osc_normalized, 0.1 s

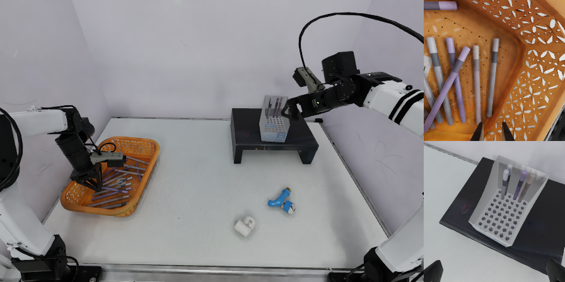R 435 -258 284, 65 32 -69, 44 -90 -1, 94. L 245 381 95, -21 -25 -94, -90 -33 29, 18. Camera -169 10 668, 75 1 -66, 2 -100 1

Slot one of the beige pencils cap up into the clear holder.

[0.000, 0.000, 0.000, 0.000, 0.000, 0.000, -1.00, -0.005, 0.001, -0.066, -0.002, 0.005, 0.000, 0.65]
